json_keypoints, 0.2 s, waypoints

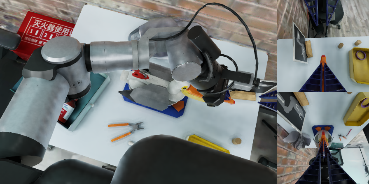R 370 -257 236, 1 65 -76, -100 2 0, 16. L 371 -183 172, -2 -71 -70, -100 3 0, 6. Camera 128 35 872, 25 8 -97, 29 -96 0
{"right": {"points": [368.3, -334.3, 327.1, 388.1, -257.3, 235.5, 352.0, -256.4, 235.5]}, "left": {"points": [373.5, -97.2, 256.3, 358.4, -182.2, 172.0, 384.3, -182.9, 172.0]}}

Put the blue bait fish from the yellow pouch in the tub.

{"right": {"points": [368.0, -334.2, 327.2, 388.2, -257.2, 235.6, 352.0, -256.3, 235.5]}, "left": {"points": [373.8, -95.6, 255.2, 361.8, -180.3, 170.3, 381.8, -180.8, 170.4]}}
